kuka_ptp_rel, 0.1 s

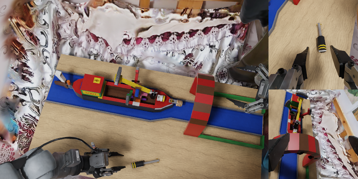R joints 70 4 -97 106 54 -3 -49, 492 -212 470, 47 73 -50, 87 -26 43, 91. L joints -32 -9 102 -122 -48 1 25, 311 106 213, 18 -75 -64, -98 -21 -2, 34. Camera 106 59 1290, 40 1 -92, 3 -100 0

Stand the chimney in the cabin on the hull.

R: GRIP(91.2)
L: PTP_REL {A1 1.58, A2 -0.94, A3 -0.01, A4 1.01, A5 0.19, A6 -1.89, A7 -0.94}
L: GRIP(32.9)
